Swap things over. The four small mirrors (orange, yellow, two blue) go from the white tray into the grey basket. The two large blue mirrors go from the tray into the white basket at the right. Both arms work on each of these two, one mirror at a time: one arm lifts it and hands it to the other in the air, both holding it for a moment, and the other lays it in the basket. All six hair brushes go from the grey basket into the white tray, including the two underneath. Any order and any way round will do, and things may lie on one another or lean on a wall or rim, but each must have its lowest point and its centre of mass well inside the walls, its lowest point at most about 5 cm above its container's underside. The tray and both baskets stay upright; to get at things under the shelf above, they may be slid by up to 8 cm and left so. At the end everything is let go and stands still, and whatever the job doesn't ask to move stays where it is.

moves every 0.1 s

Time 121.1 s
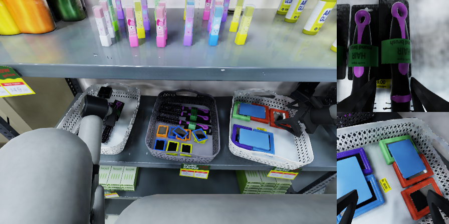C546 R599607351463567564569474568086e610583231 L438632370500583556599506490043e451603266

L500474500
L505468504501503500500
L511468510503507499500
L526476516502515497500
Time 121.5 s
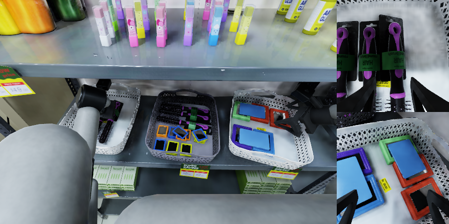C546 R599607351463567564569474568086e610583231 L440623372503582557599507486043e447599269

L536480521502522496500
L545479526503526496500
L544479524502526497500
L548484521501527497500
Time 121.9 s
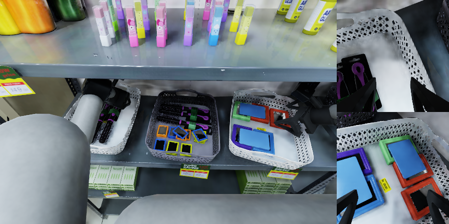C546 R599607351463567564569474568086e610583231 L457616381526579555588503453043e441592275

L548487519500528498500
L549493515499527498500
L550496513499527498500
L550498510499527499500
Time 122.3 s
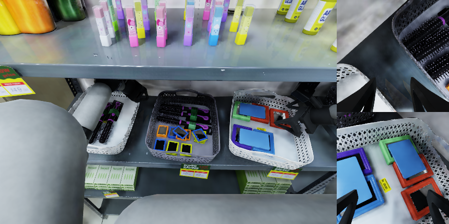C546 R599607351463567564569474568086e610583231 L477616387546579541564502423043e439583284

L551500508498527499500
L552501505498527499500
L551502504499527499500
L551504500499527499500
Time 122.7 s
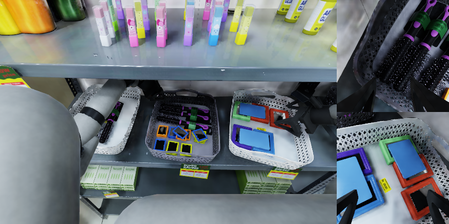C546 R599607351463567564569474568086e610583231 L497619389558579519531500405043e445577293

L551505497499527500500
L551505494500527500500
L551505492500527500500
L542504492499521500500
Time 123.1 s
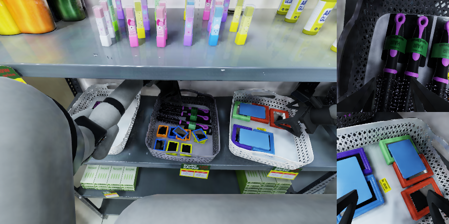C546 R599607351463567564569474568086e610583231 L515623387561579498496500400043e456572301

L533502492499516500500
L517498496500509500500
L505497498500504500500
L500497499
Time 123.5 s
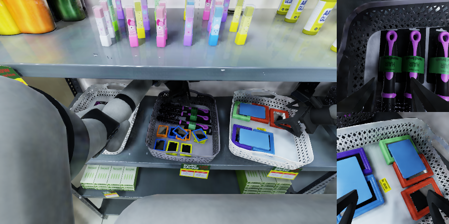C546 R599607351463567564569474568086e610583231 L523623385561579492485501401043e461570304

L498499498
L498499498
L498499499
L498499499
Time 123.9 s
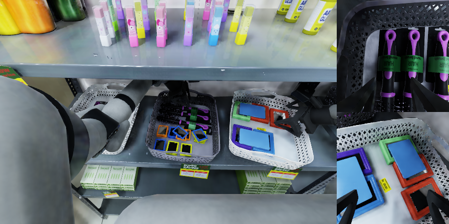C546 R599607351463567564569474568086e610583231 L522623385560579491485500401043e461570304

L499498500
hold
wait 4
L501509501503500500495
L502518503506500499495
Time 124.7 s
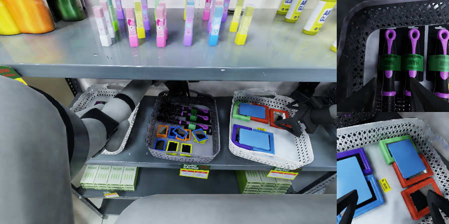C546 R599607351463567564569474568086e610583231 L522624386560580493483503401040e461570304

L502528504508500498493
L502538502508500498500
L503531502506500498500
L504521502503500498500
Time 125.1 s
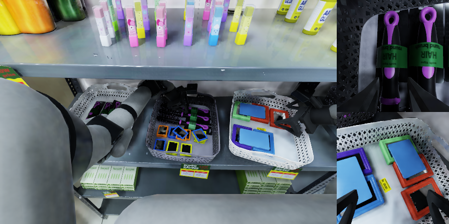C546 R599607351463567564569474568086e610583231 L522636387561579499482512402035e464574303

L504510502501500499472
L503504501501499500472
L502500500501499500483
L502500501501499499483
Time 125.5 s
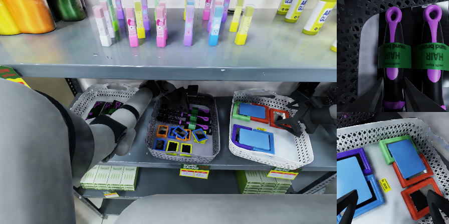C546 R599607351463567564569474568086e610583231 L523637387561579500482513403024e465574303

L501501501500499499483
L501490500
L500478500
L500470500
